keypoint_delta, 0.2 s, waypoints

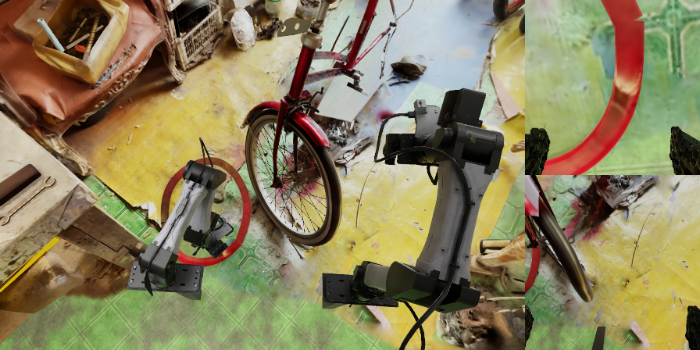R 346 626 384, 3 87 49, 100 -1 -4, 94. L -180 1255 326, 17 98 15, 69 -1 -72, 76. Camera 1424, 1 89 45, 100 -1 0

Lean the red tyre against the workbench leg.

L504529491500498501514498502
